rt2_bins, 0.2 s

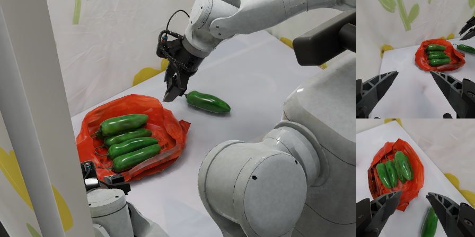R 502 -29 127, 31 33 -89, 78 -62 4, 61. L 358 296 141, 78 -23 -58, -29 -96 -2, 79. Camera -296 558 1035, 55 -43 -71, -61 -79 0

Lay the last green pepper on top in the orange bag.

0 117 82 121 123 140 89 56 128 128 128 128 128 128 0
